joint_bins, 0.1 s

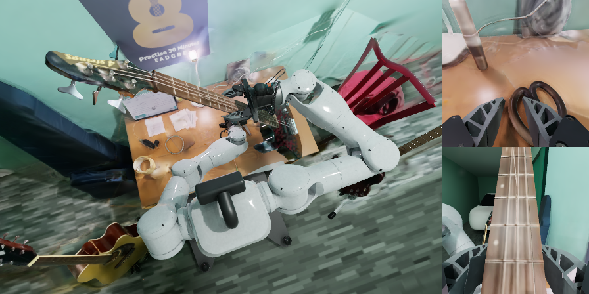R joints -39 1 49 -123 95 8 54, 302 -90 557, 6 100 -4, 100 -6 -1, 53. L joints 50 -104 2 -46 -76 -3 54, 470 -190 19, 78 -14 -61, -17 -99 0, 24. Camera 17 8 1245, 23 -7 -97, -31 -95 -1

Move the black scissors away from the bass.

128 128 128 128 128 128 128 40 128 128 128 129 128 127 128 0
